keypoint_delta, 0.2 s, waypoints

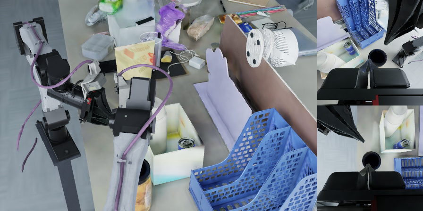R -76 737 740, -23 66 71, 96 4 28, 0. L -117 746 807, 92 26 -30, -30 -1 -95, 0. Camera 1034, 0 65 76, 100 0 0

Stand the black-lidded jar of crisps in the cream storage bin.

R503522490485502495521503505 L502520512492502481495501480
